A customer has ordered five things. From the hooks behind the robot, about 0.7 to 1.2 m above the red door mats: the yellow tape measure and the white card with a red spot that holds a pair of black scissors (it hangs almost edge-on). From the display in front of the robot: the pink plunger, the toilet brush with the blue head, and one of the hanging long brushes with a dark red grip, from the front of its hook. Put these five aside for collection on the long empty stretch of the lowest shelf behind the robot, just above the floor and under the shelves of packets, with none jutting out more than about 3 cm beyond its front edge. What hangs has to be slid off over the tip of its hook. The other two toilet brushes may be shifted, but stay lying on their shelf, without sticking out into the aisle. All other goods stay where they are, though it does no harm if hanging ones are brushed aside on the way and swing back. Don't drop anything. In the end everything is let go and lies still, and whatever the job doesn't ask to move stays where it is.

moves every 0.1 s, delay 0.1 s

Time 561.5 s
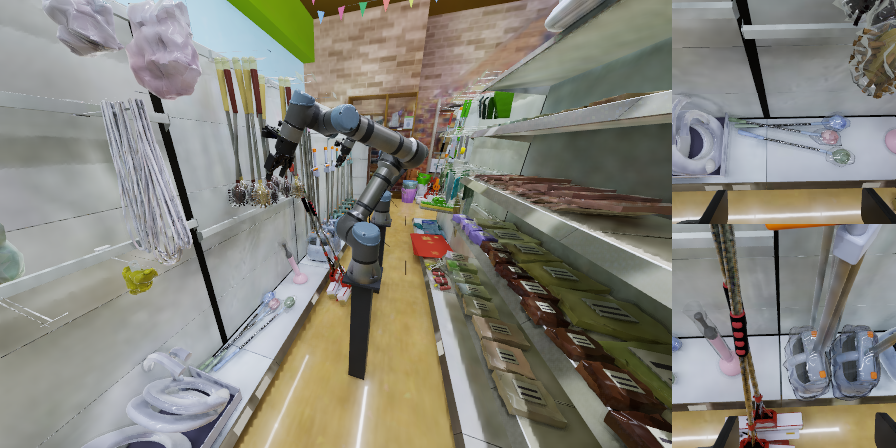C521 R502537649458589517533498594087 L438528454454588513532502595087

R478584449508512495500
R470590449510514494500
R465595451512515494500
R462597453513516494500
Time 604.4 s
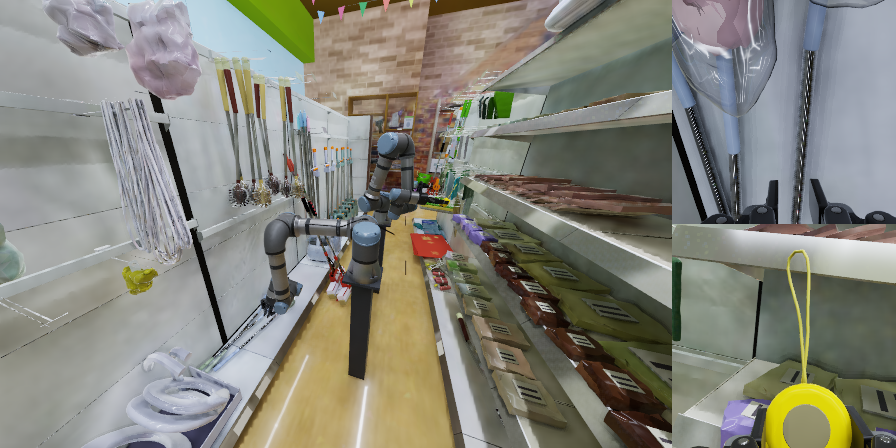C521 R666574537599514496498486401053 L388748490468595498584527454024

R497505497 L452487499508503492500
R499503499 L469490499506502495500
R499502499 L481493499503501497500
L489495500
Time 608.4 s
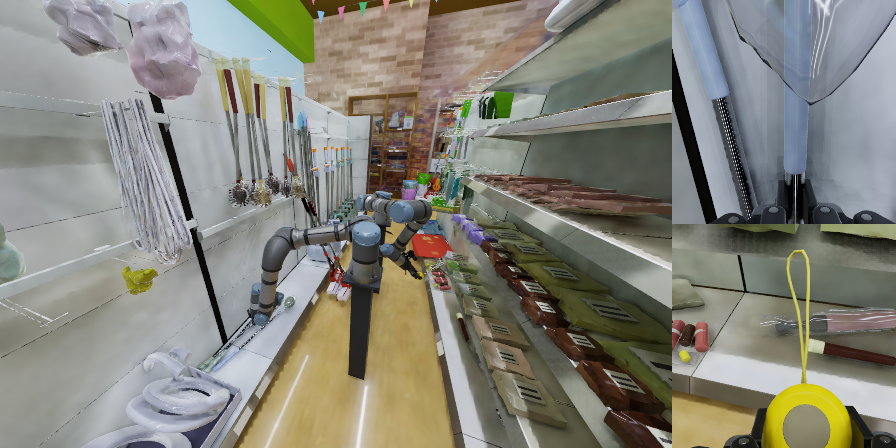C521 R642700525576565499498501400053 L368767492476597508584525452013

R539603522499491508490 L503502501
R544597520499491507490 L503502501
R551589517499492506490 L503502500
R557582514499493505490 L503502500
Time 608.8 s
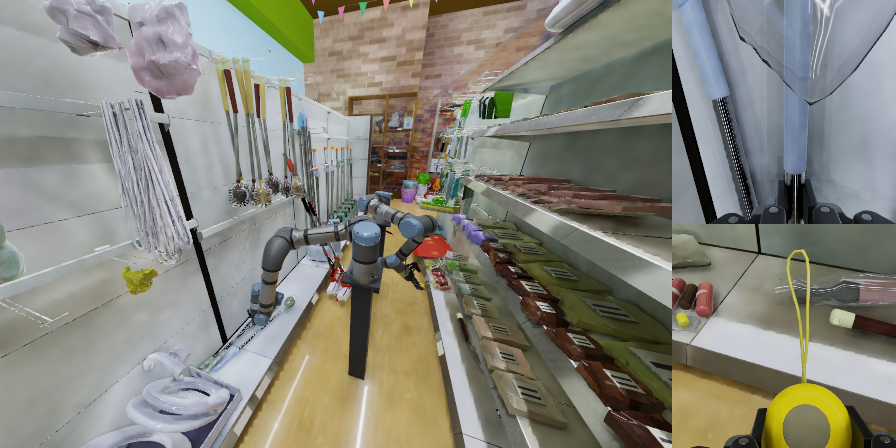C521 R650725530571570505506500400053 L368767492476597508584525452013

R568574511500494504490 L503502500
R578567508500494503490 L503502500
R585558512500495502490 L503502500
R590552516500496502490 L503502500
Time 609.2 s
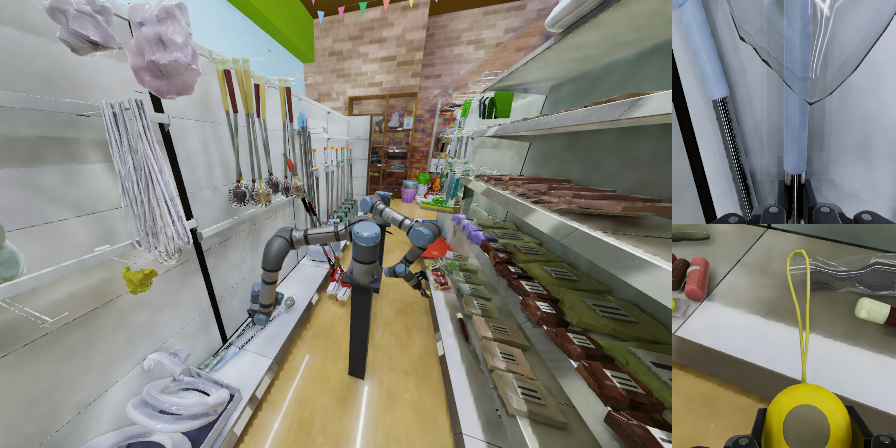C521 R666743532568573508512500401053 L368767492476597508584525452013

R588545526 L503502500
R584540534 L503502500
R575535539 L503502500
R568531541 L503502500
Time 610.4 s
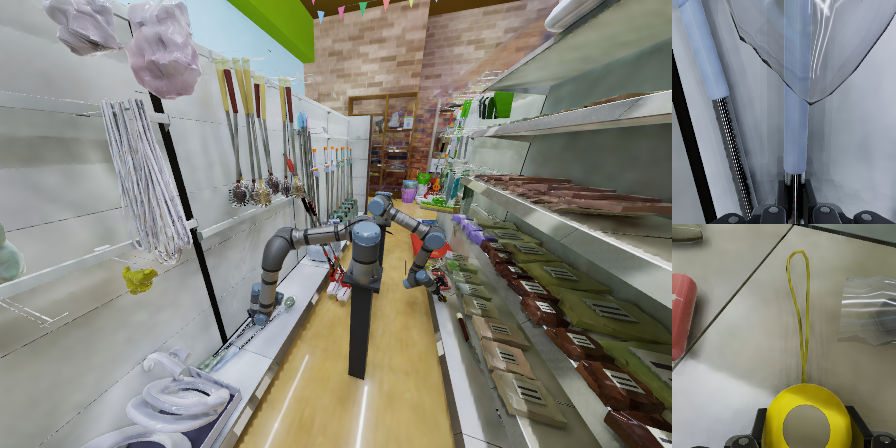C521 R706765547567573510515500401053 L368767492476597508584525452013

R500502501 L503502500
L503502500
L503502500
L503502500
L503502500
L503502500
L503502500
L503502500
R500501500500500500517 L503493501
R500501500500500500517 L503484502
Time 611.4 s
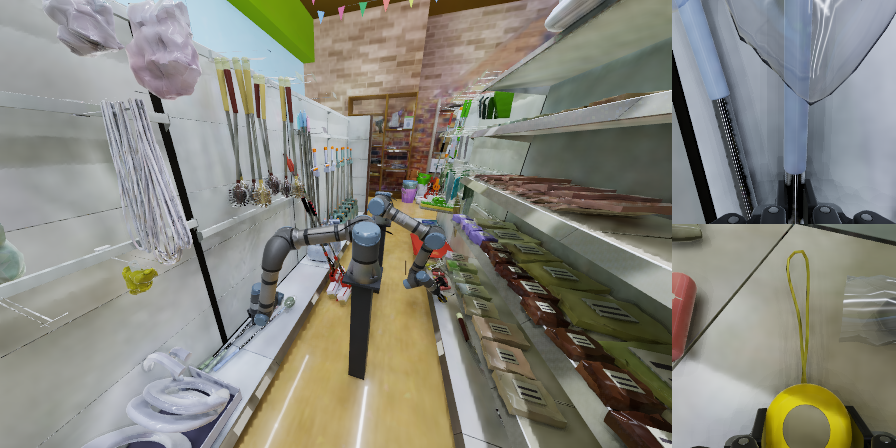C521 R706765548567574510515500401053 L368767492476597508584525452013

R500500500500500500517 L507472507
R499500500500500500517 L507461512
R499500500500500500514 L516455526
L525453538
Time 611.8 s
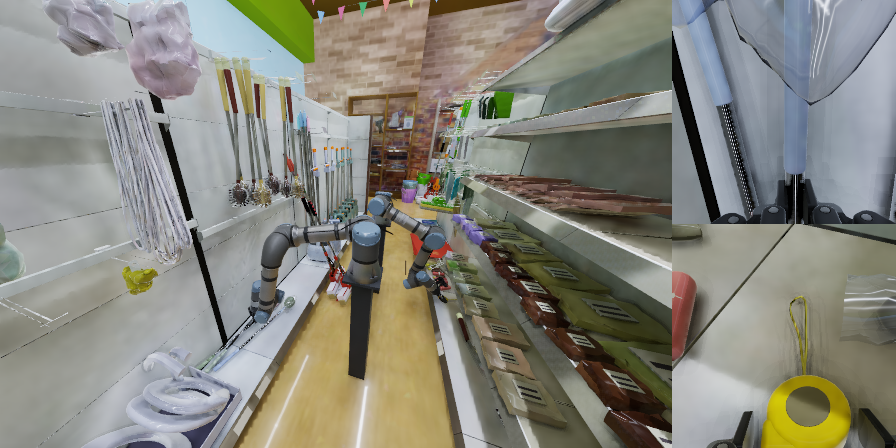C521 R706765548567574510515500401070 L370762493477597508584524452013

R494493498 L536461557501498500490
R487487495 L544469571501497500490
R475477488 L550481584502495500490
R466469480 L554491592503494499490
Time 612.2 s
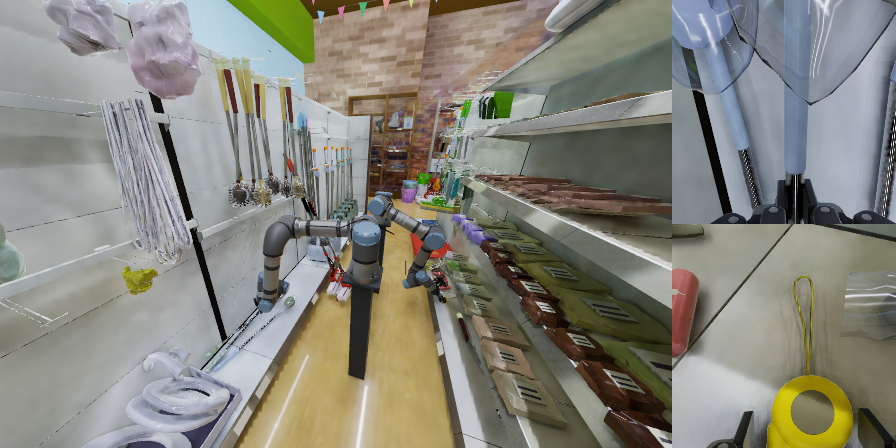C521 R704765548567574510515500401070 L378753505477597508585524453013

R453466464 L555498597503494499490
R443464450 L556503600503493498490
R435455443499499498500 L552510595503494499490
R430447439499498497500 L550516590503495498490
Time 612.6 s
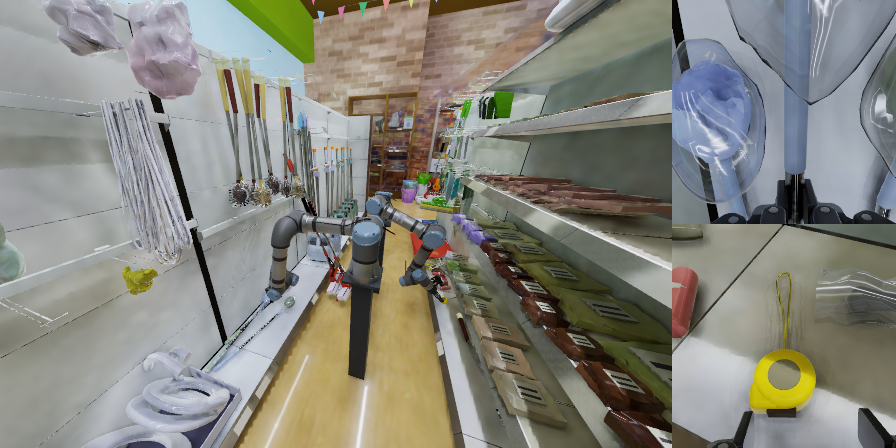C521 R694757540567574510515500401070 L390752528477597509587524458013

R433431447498497495500 L544527578502496499490
R436417456498496494500 L538534568501497499490
R446405465497496492495 L529538553
R453396470496496492495 L522539541
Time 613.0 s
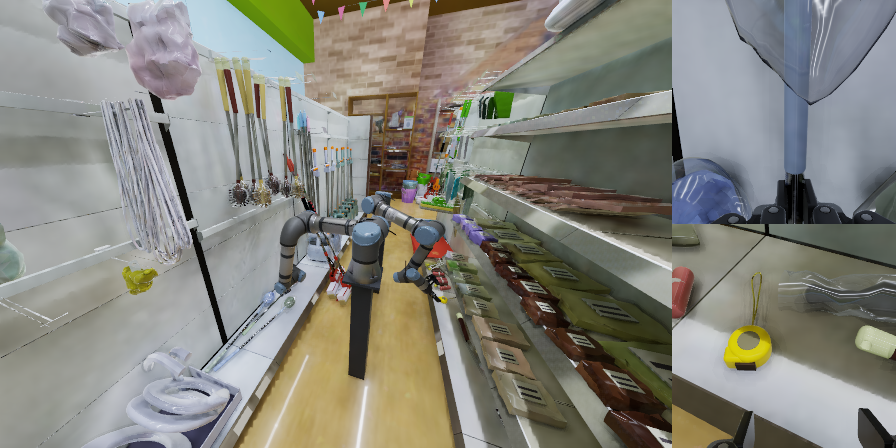C521 R678743527569572511517499401070 L400758548478597510589524462013

R462390474495497491493 L514533527
R468386476494497491490 L509527516
R474383478494497491500 L505518508
R478382480493498492500 L503511504
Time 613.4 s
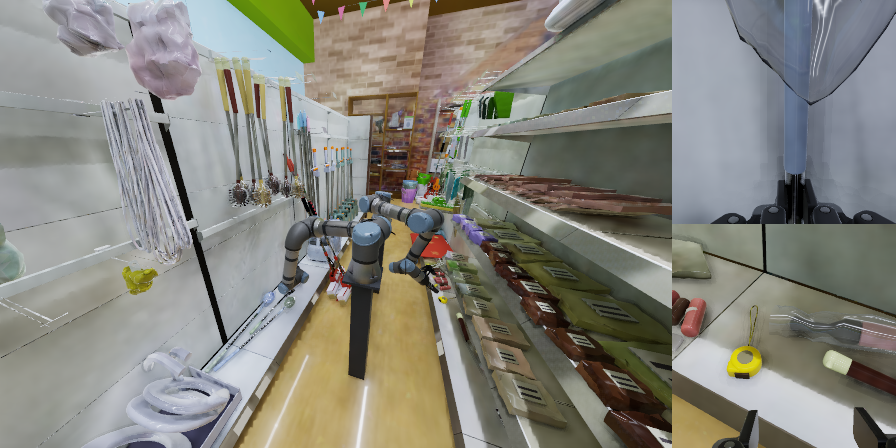C521 R668718521573567511520494402064 L404766556478597510589524462013

R482380484492498492500 L501506502
R484379487492498492500 L501503501
R487379491491497493500
R490378494490497493500
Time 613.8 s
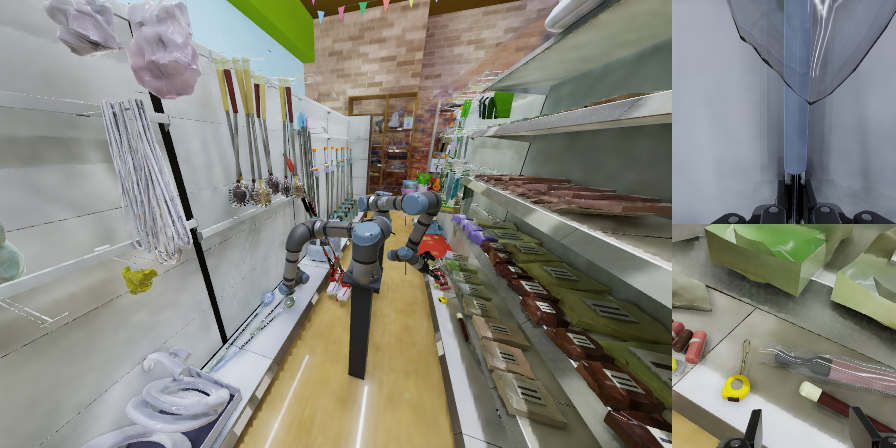C521 R664689516577563508521487403060 L405768556478597510589524462013

R493378499489497493495
R496378504489496493495
R500379510488496493493
R503380514487495493490
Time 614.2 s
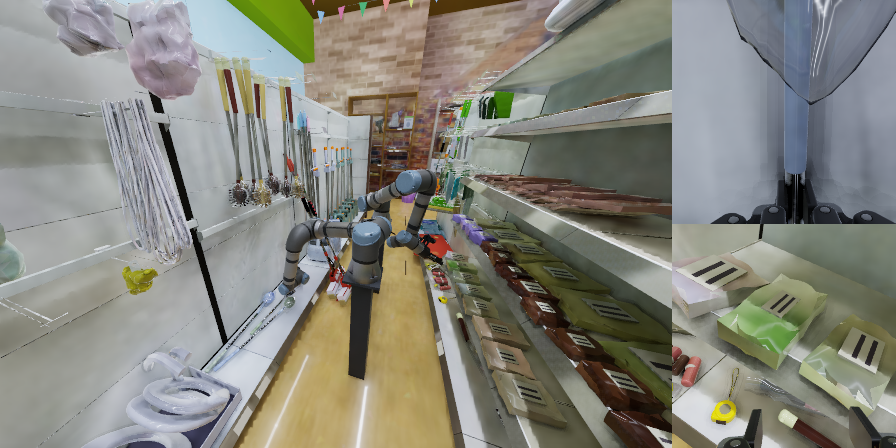C521 R662660515581559506523478405058 L405768556478597510589524462013

R507381520486494493495
R510382525485493492500
R513389530484492492500
R514395532484492492500
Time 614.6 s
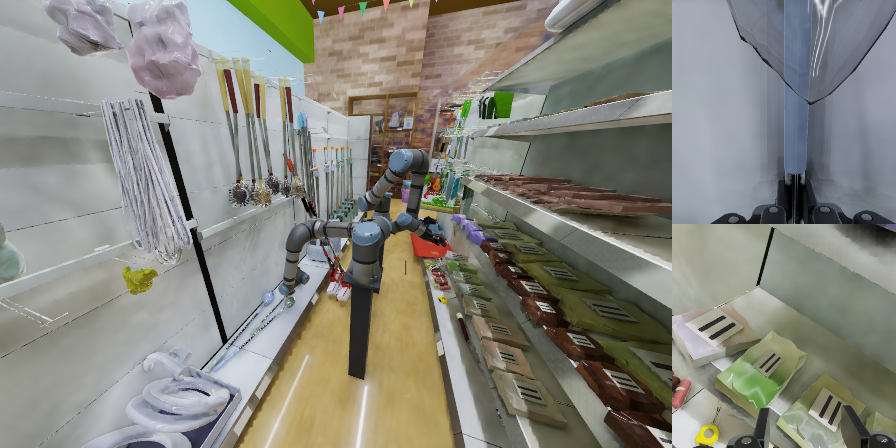C521 R664632519584554503525466409050 L405768556478597510589524462013

R514410531486492492500
R514423529487493493500
R512441524490494494500
R509455519492495495500
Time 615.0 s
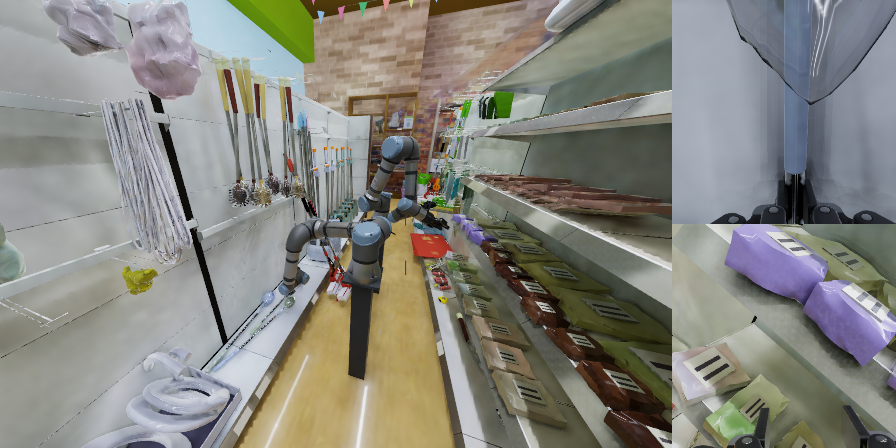C521 R667610526587549503528454416050 L405768556478597510589524462013

R506470513494497497500
R503482508496498498500
R502489505
R501494502
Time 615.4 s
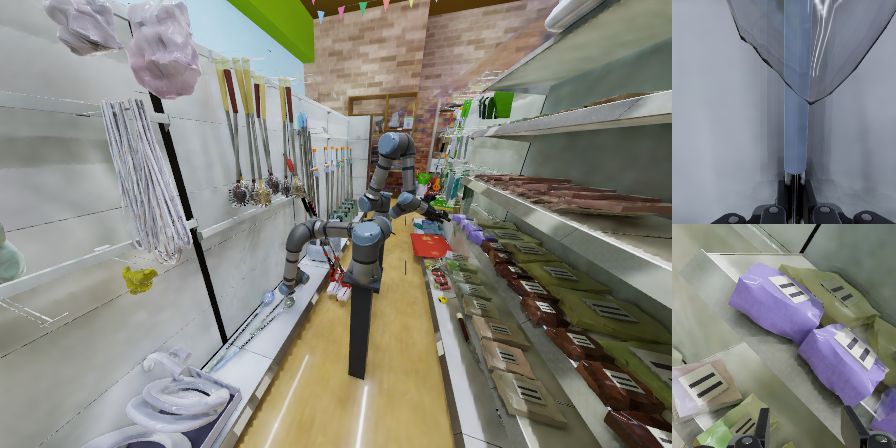C521 R669601530589546503529449419050 L405768556478597510589524462013

R500497501
R500498501
hold
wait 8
R503491504499499499500 L500499500500500500514
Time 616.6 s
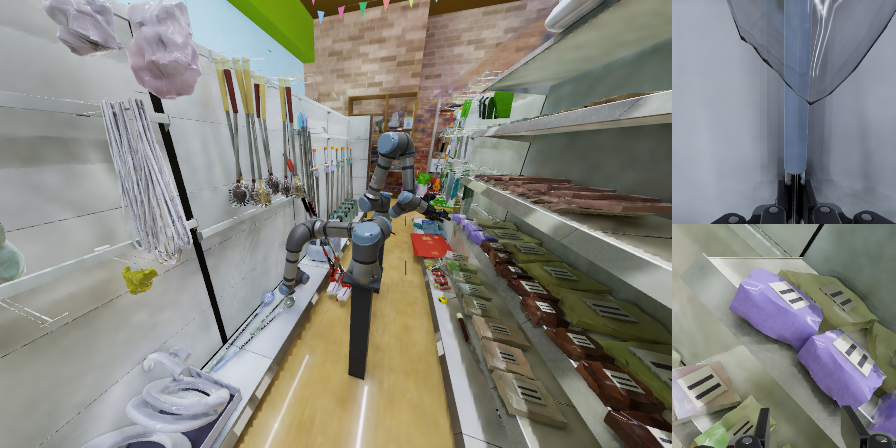C521 R669600531589546503529448420050 L405768556478597510589524462013

R505483508497498498500 L500499500500500500513
R512462519492494496495 L500499500500500500513
R517445529489492493495 L500499500500500500513
R524426542484488490494 L500500500500500500507
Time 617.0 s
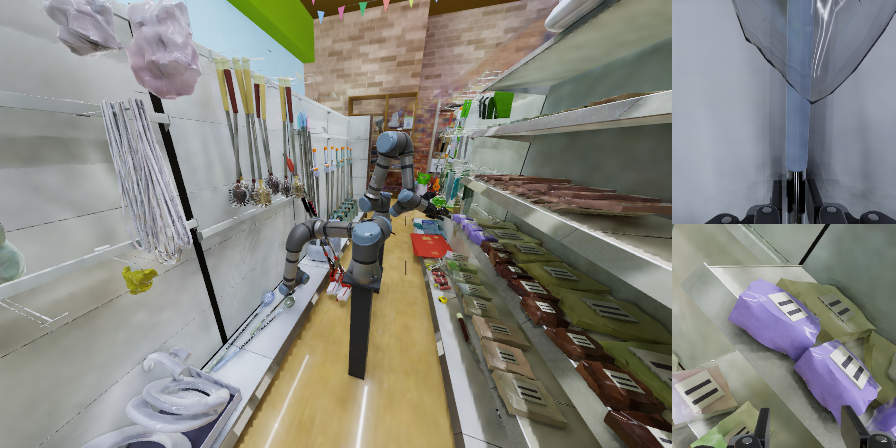C521 R670596532589545503530445422050 L405768556478597510589524462023

R528413552481486488490
R531406561478483486500 L503494499
R533402567477482484500 L505487498
R534401572476481483500 L505471493
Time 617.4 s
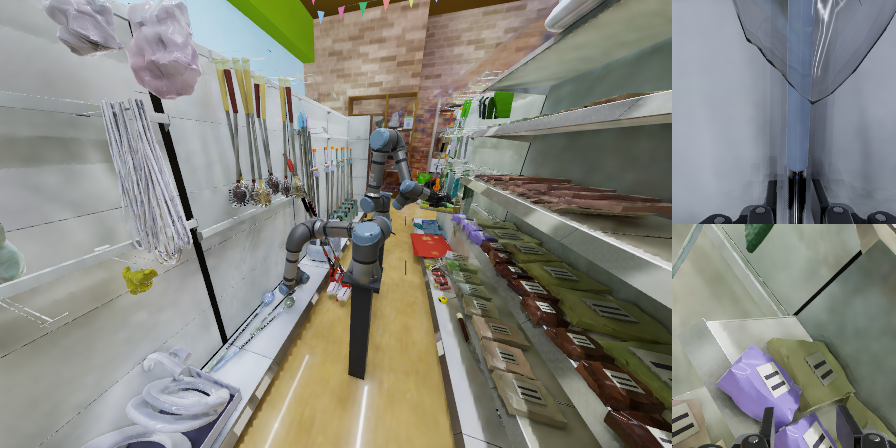C521 R677576544593537507532431435043 L405768556478597510589524462026

R534402575475480482500 L503456490
R534402577475480481500 L494447476
R534403579474480480500 L485443462
R534405582474480479500 L471445445
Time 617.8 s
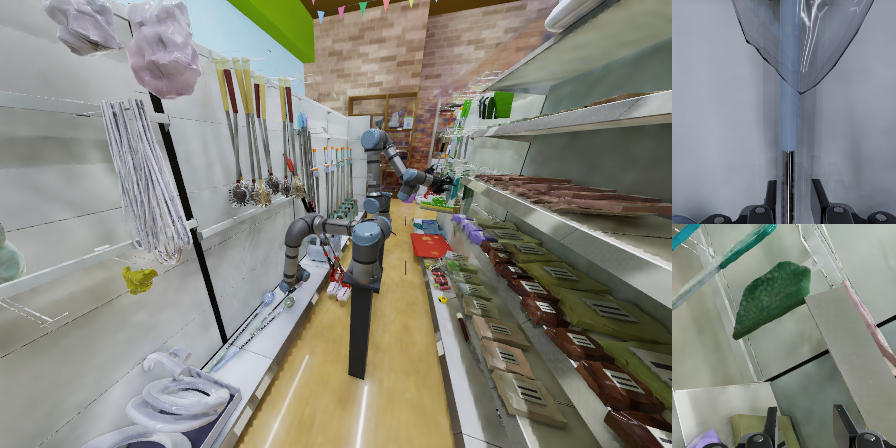C521 R685553561595525516530415456040 L407760553478597510589524462026

R535407583474481478500 L460448433
R537411585474481478500 L449460424501499502500
R539414586474482478500 L441471419501498503500
R543422585474484479500 L435486417502496504500
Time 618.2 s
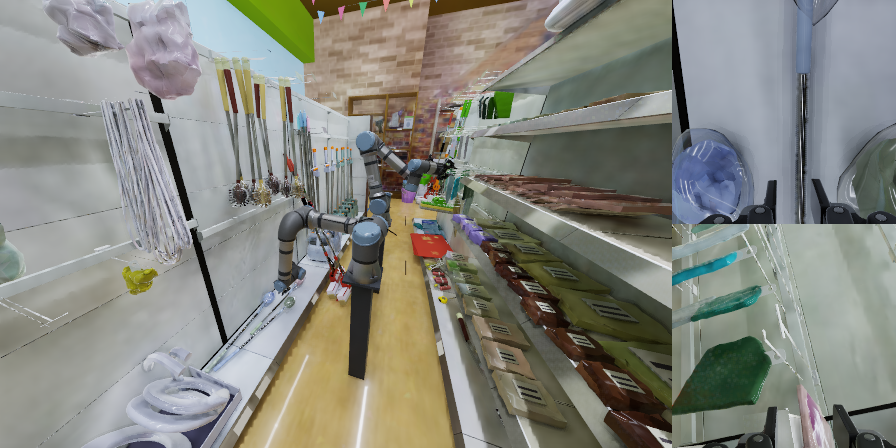C521 R694531581595513528519404480040 L399748539478597510590524462026

R545429585475486480500 L431498417502496505500
R551439586474488482500 L432507423502495505500
R556448588473490483500 L435513428502495505500
R561458593472492485500 L444514438501496505500
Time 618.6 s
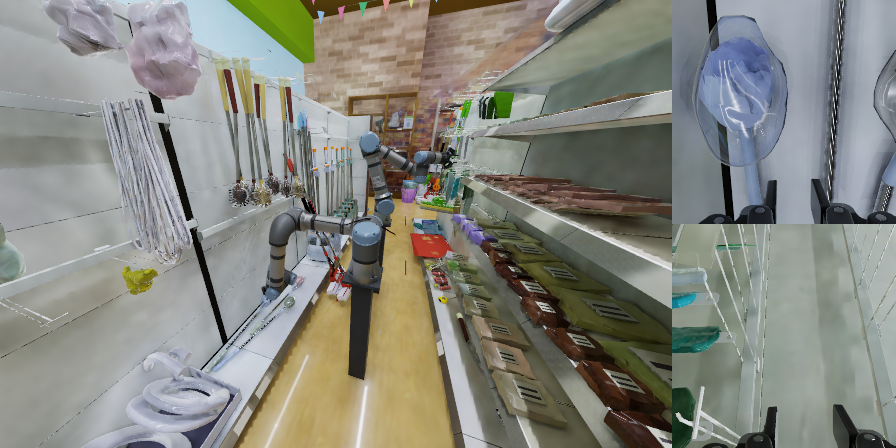C521 R705513601592504538503400503040 L383746519474596510590528466026

R566466597470493486500 L451513447501496504500
R568475602469495487500 L462511459501497504500
R569482606468496488500 L471508469501498503500
R566489609468497489500 L481506479
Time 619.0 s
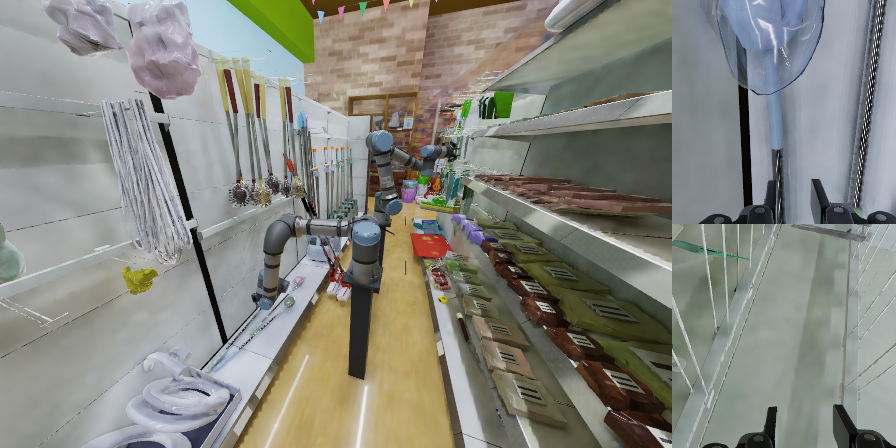C521 R720504624590502543489404527040 L372750506471595510590531469026

R564494612467498490500 L488503487
R560498615467499490500 L493501492
R556501617467499490500 L496500496
R551502619466500490500 L497500497
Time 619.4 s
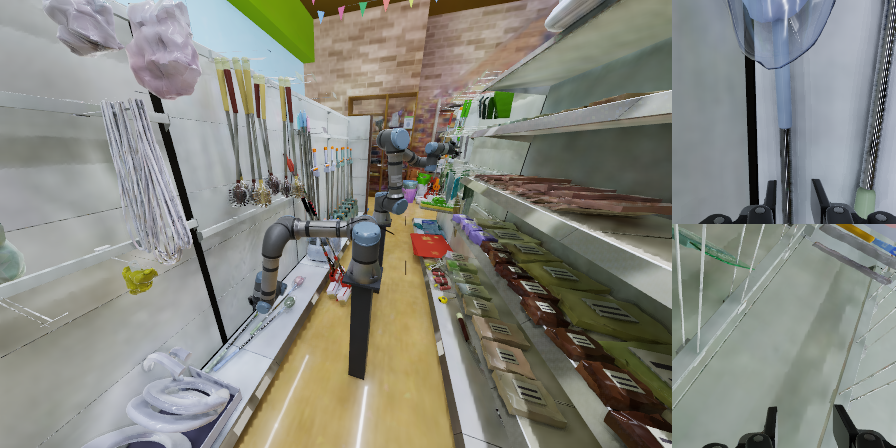C521 R735502650590505544480416551040 L368751502469595511590532470026

R547503621466500490500 L498500498
R542503623466501490500 L498500499
R538503624467501490500
R533502625467502490500
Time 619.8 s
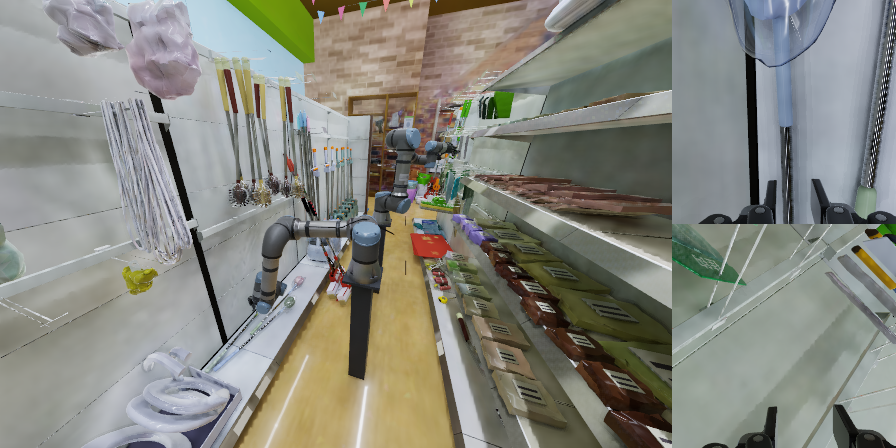C521 R747502679590509542474436572040 L368751502469595511590532470026

R530501626467502490500
R527499625468503490500
R524497624469503489500
R522493618471504489500
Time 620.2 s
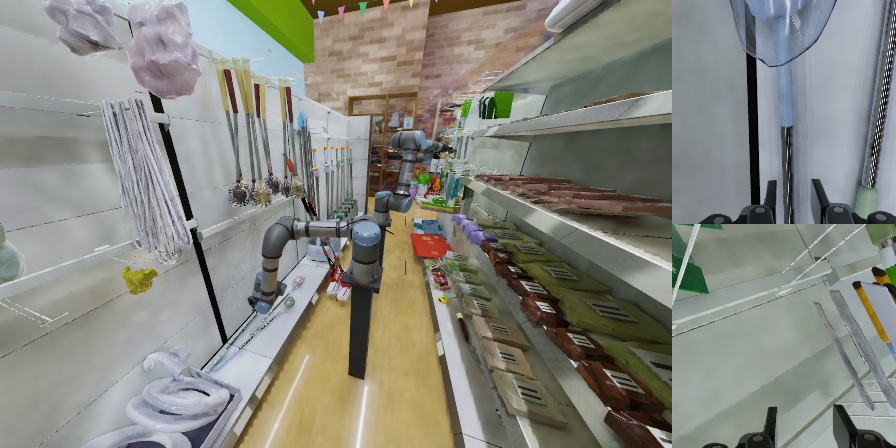C521 R754501708592512537470460586040 L368751502469595511590533470026

R521489612472504489500
R519486598476505490500
R518483586479505491500
R515485566484504493500
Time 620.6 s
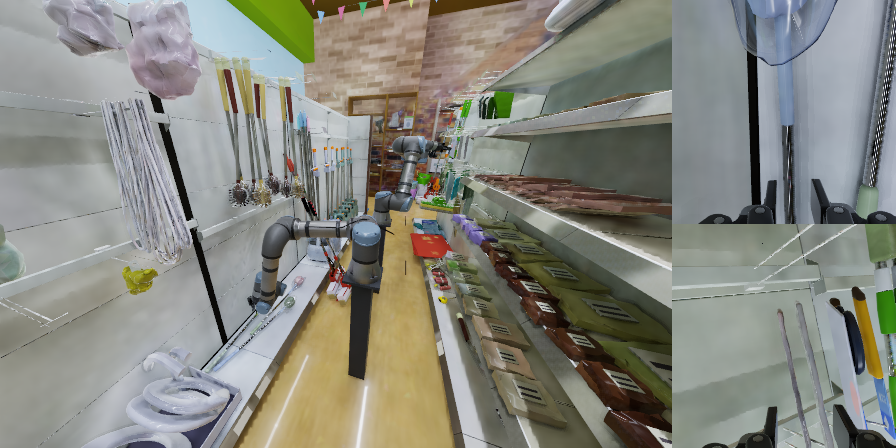C521 R759498735594511531471483594040 L368751502469595511590533470026

R512488551488504495500
R508493533492503497500
R505496520495502498500
R503499511497501499500
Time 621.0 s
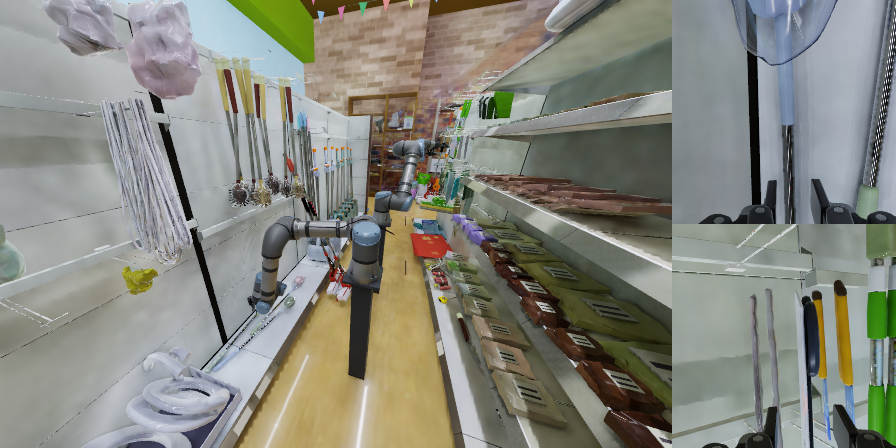C521 R762495748596509527473495596040 L368751502469594511590533470026

R502501506
R501502504
R501502503
R501502502
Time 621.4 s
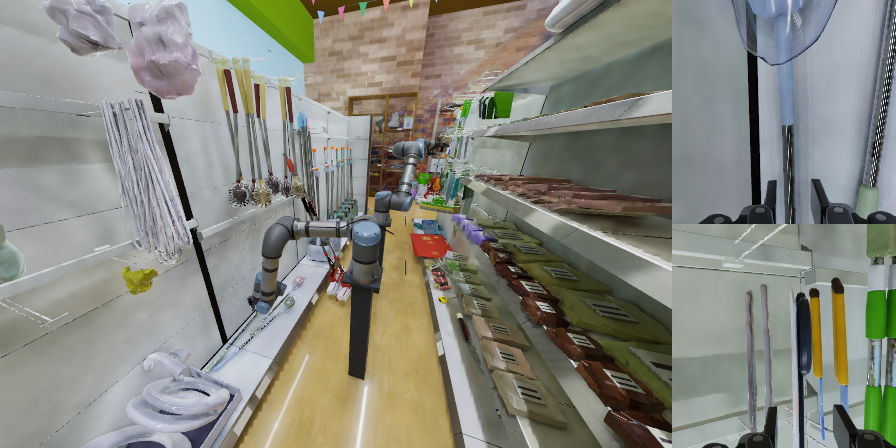C521 R762494750596508526474497596040 L368751502469594511590533470026

R501502502
R501502501
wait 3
R507501501 L497508499
R514500502 L493516499500499499500
R527500505 L489527499
R538500506 L485536499500499498500
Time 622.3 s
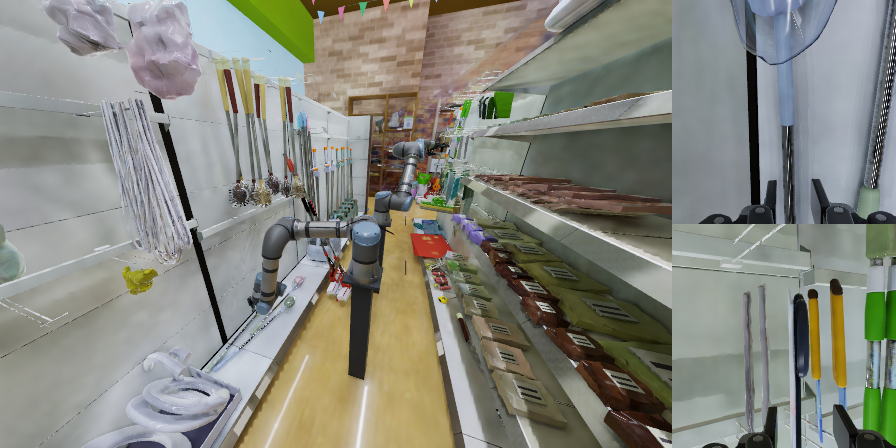C521 R764494751596509527474497596040 L367752502469595511590533470026

R544501508 L485539499
R546501509 L485540500
R540501508 L488536501
R534501506 L490531501
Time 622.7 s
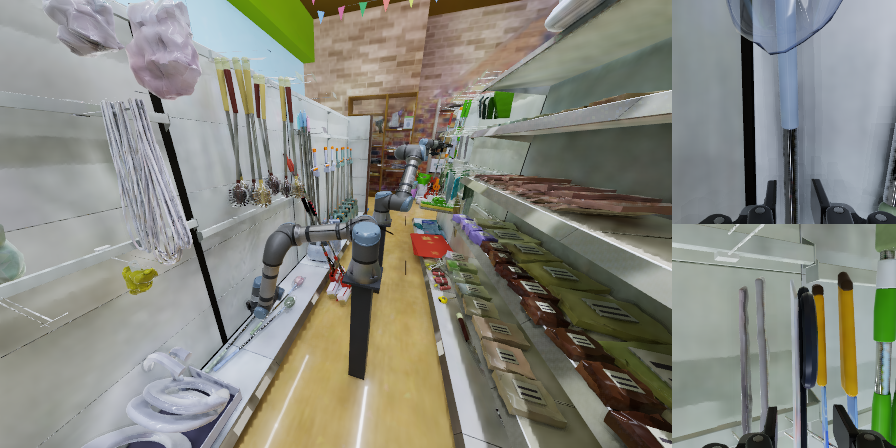C521 R773494753596509527474497596040 L364761502470595510590531470026

R523501504 L493522501
R515501502 L495514501
R508501501500500500460 L497508500500499500474
R505501500500500500460 L498504500500499500474
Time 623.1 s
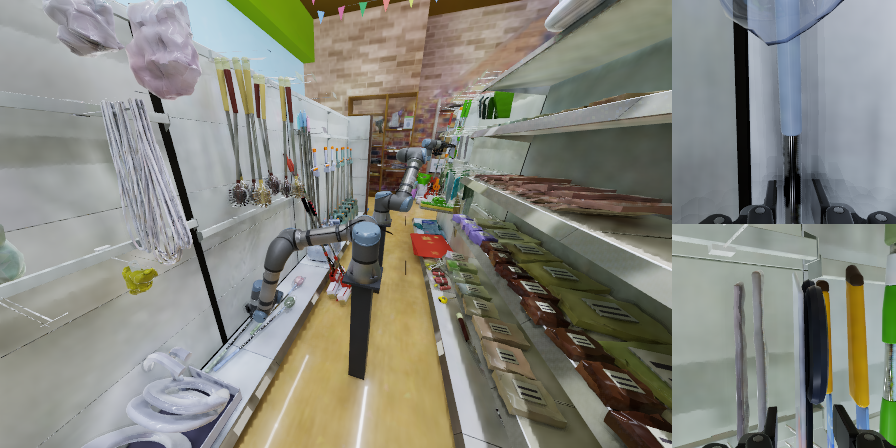C521 R779494755596509527474497596040 L362767502471595510590531471026

R503501499500500500460 L499502500500499500474
R502500499
R501500499500500500476 L500501500500500500488
R501500499500500500486 L500500500500500500488
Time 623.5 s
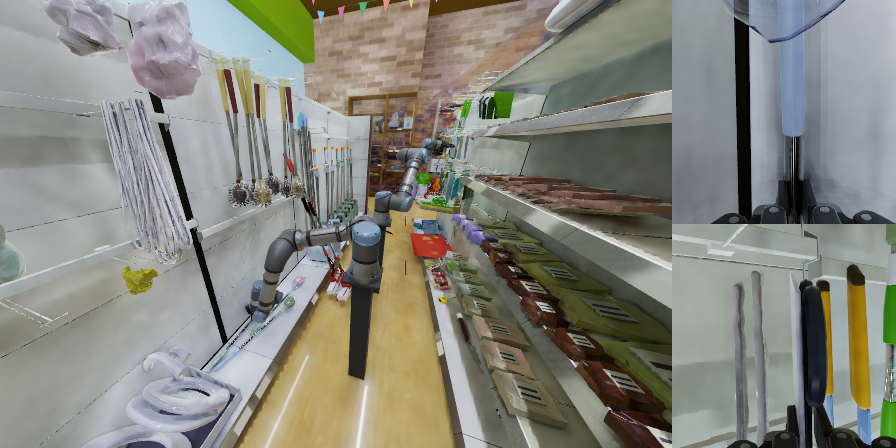C521 R780494755596509527474497596015 L361768502470595510591531471012

R501500499500500500486 L501500500500500500488
R501500499500500500486
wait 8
R499499501 L503492500
R498497503 L506484501
R491497506 L513473502
R485496508 L517462504
R474497512 L531451508
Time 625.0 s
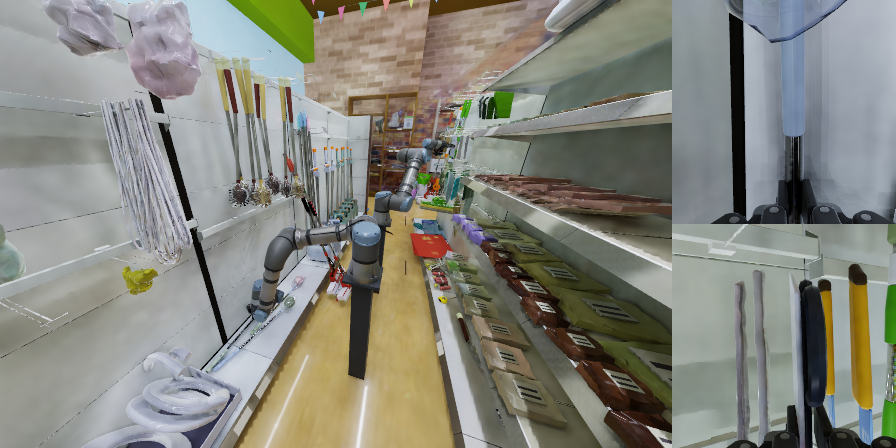C521 R780494755596509526474497596015 L364765502471595510591531472012

R465497514 L544443511
R458496515 L557439518501501504490
R454496515 L566437523502502507490
R456496514 L573438529504504514490
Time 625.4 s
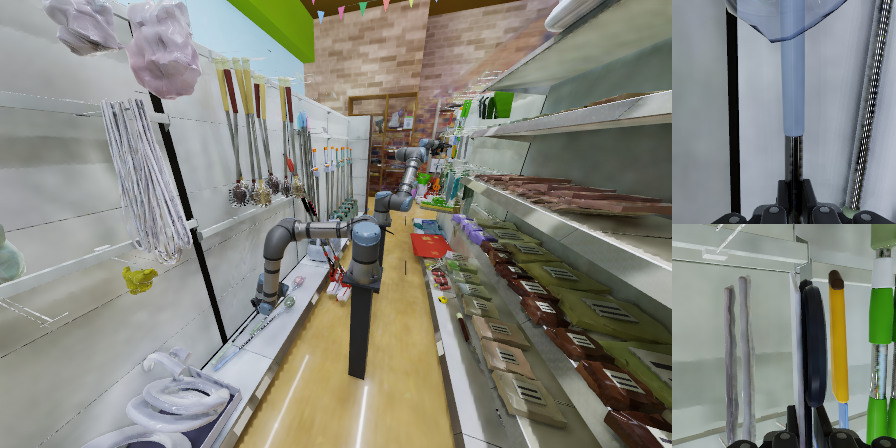C521 R773494758596509526474498596015 L374753505470595510591531471012

R459495513 L578440533506506519490
R464494511 L583446535506509521490
R469494510 L587451536505512521490
R472493509 L594459535503515518490
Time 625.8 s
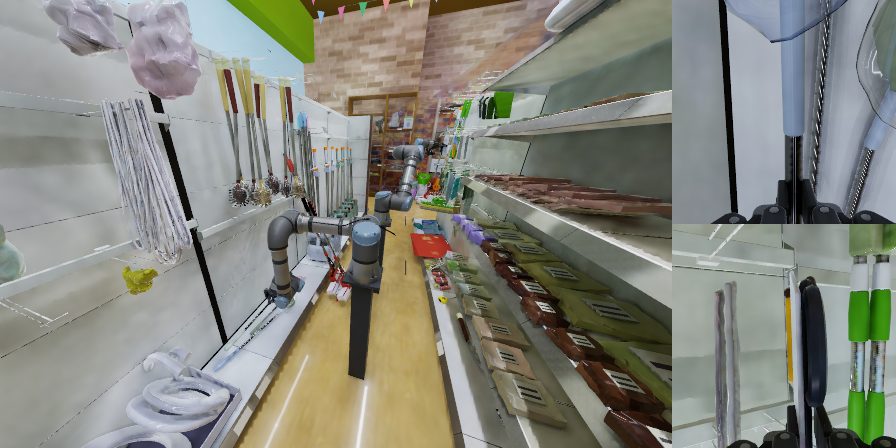C521 R764494761596509526474498596015 L392740512459590515584544469012

R474493508 L599465534501518515490
R475494508 L606475531498521510490
R476495508 L610483529495523506490
R478496507 L613491526492525502490
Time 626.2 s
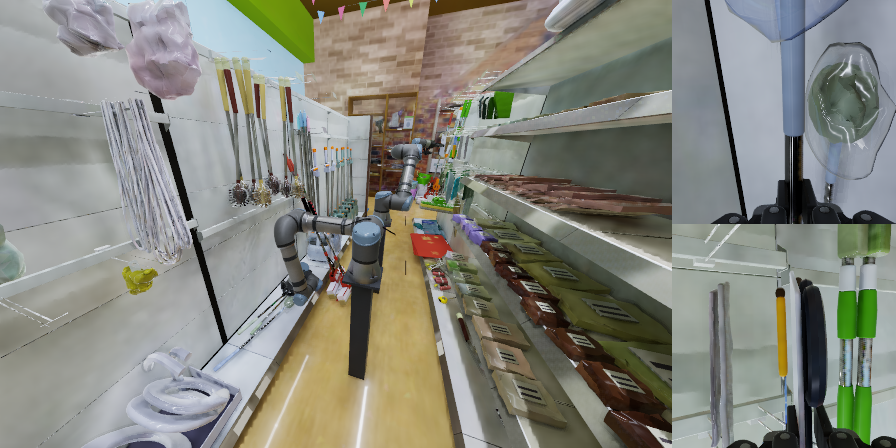C521 R758493763596509526474498597015 L415732521450584522573555458012

R479497507 L615498523489526499490
R484497505 L616505519487527496490
R489497504 L616510515485528494490
R493497502 L616514511484530493490
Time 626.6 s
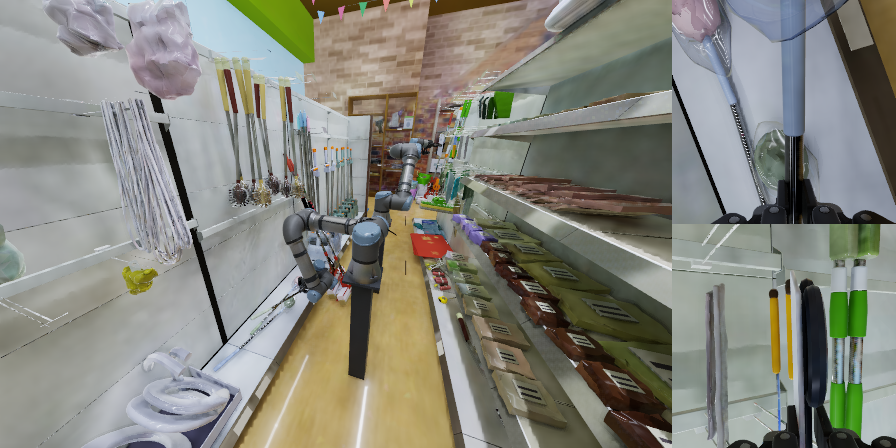C521 R753493764596509526474498596015 L443731528455586526562550440012

R495497502 L616517508484531492490
R496497501 L611518504484530492490
R497497501 L606518501485529492490
R497498501 L592515498487526493490
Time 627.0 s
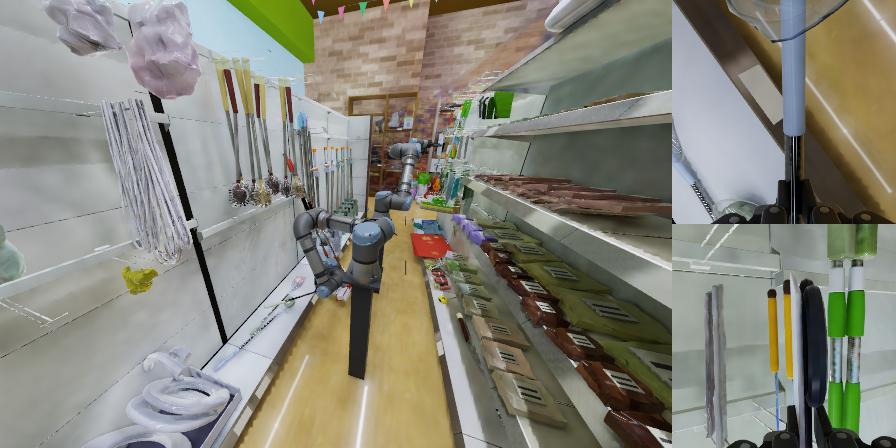C521 R752492764596509526474498596015 L470735530467591524547538420012

R497498501 L580513497490523494490
R498498501 L562510496492518496490
R498498500 L548507497494514497490
R498498500 L531504498496509498490
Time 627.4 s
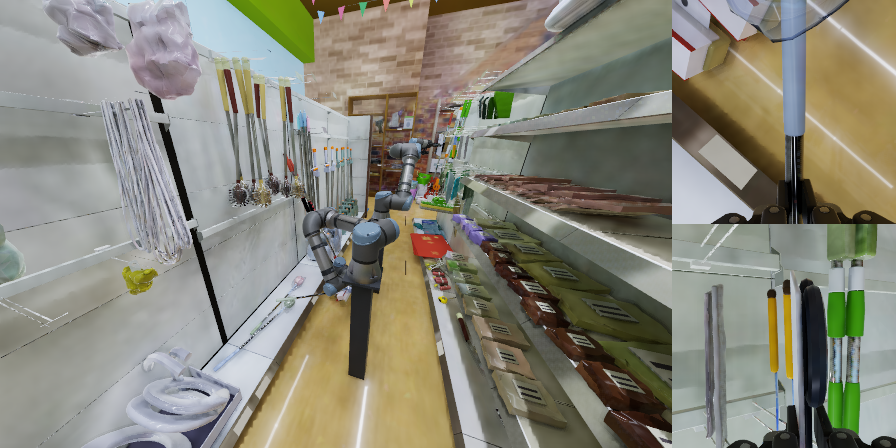C521 R752492764596509526474498596015 L490738530476595521533528410012

R498498500 L519502499498506499490
R498498500 L510501499499503499490
R498497500 L505501499
R498497501 L502500500
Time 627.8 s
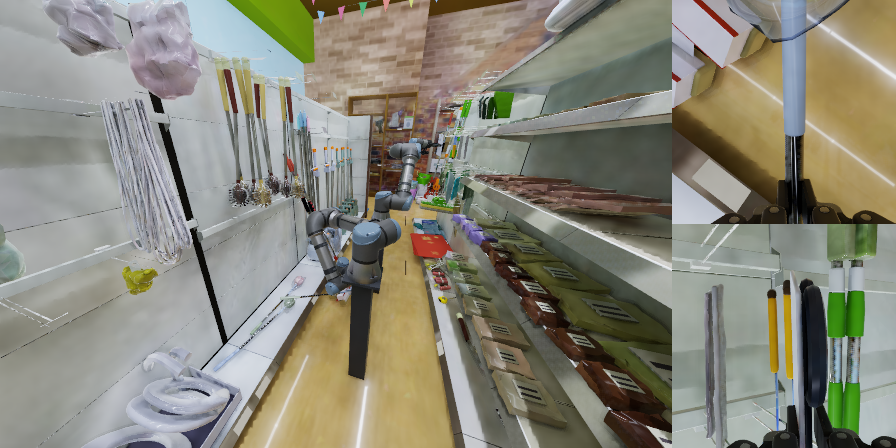C521 R752492764596509526474498596015 L496739530479596520528525407012

R498498501
R498499501
R498499501
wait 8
R492503501 L509502499499503500490
R484506501 L518503498498505499490
R469515496501497501490 L540505496497511498490
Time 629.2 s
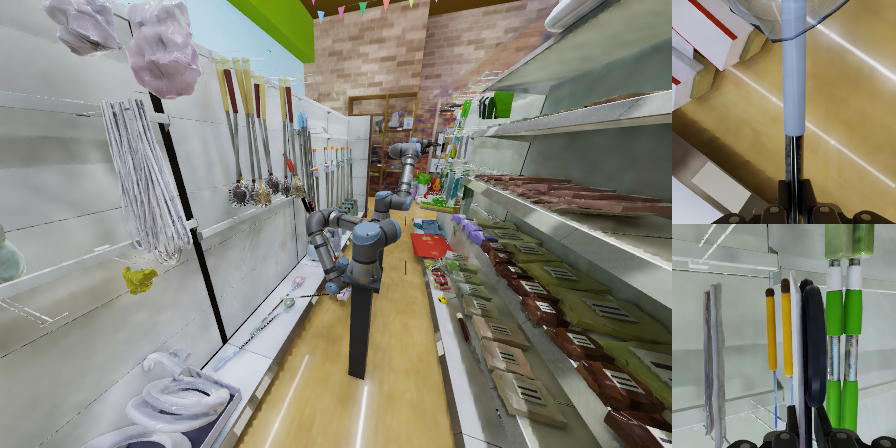C521 R751492765596509527473497596015 L497739530479596520527525407012

R457523491501493501490 L558508494495516497490
R455530477503489503490 L580510490494523496490
R456534464504485503490 L596511487493528495490
R461535448506483504490 L608511483494531494490
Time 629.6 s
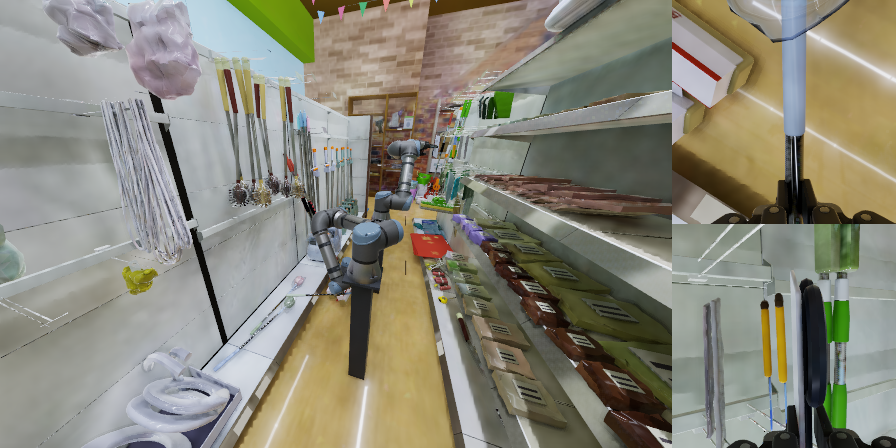C521 R743497762595509531469496595015 L509740530484597519516521404012

R465534436508482505490 L614511479495533494490
R469531423510483505490 L617511475497534493490
R471528416511484505490 L617510471498535493490
R472523408513485505490 L616509466499536493490
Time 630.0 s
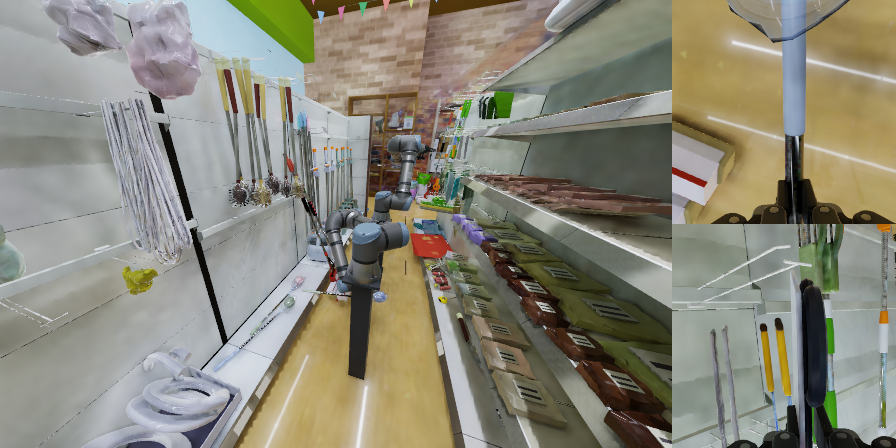C521 R734504749589510545456489589015 L535743526494598518490517402012

R473520402514486504490 L615509462500536492490
R474515397516488504490 L613508456501536492490
R474512393517490504490 L612508452501536491490
R473507389518491503490 L609508447502536490490
